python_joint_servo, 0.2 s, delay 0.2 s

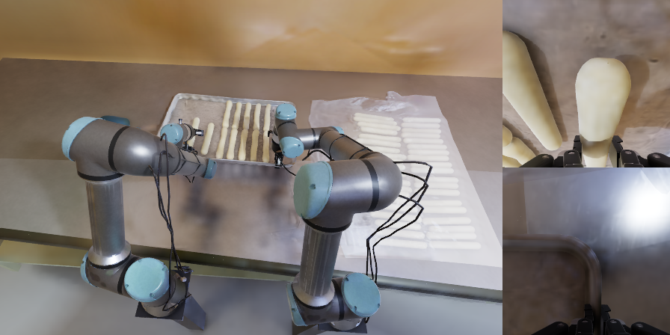R joints 100 -68 102 -122 -90 -78, 540 -80 72, -5 0 -100, -100 4 5, 10. L joints 77 -60 118 -191 -83 -8, 694 321 86, 69 -3 -72, 3 100 -1, 30. Camera -181 15 1080, 57 2 -82, 6 -100 2
right.servo_j([1.742, -1.182, 1.785, -2.125, -1.563, -1.361])
right.gripper.move(0.010)
left.servo_j([1.343, -1.048, 2.061, -3.342, -1.445, -0.141])
left.gripper.move(0.030)

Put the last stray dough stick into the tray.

right.gripper.move(0.000)
left.servo_j([1.344, -0.995, 2.077, -3.406, -1.446, -0.139])
left.gripper.move(0.031)
